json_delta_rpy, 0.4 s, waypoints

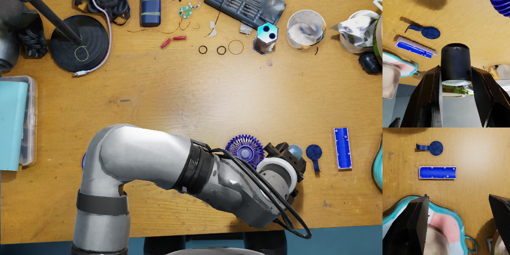R 232 -294 145, -1 40 -91, 100 4 1, 59. L 191 -146 85, 39 -46 -80, 74 67 -3, 28. Camera 165 -4 714, 12 5 -99, -4 -100 -6

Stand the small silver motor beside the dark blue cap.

{"right": {"position": {"x": 3.5, "y": -6.0, "z": 1.8}, "rotation": {"roll": 1.1, "pitch": 0.7, "yaw": -4.4}, "grip": 0.75}, "left": {"position": {"x": 4.4, "y": -1.6, "z": -36.7}, "rotation": {"roll": 1.0, "pitch": -1.5, "yaw": -0.6}, "grip": 0.26}}
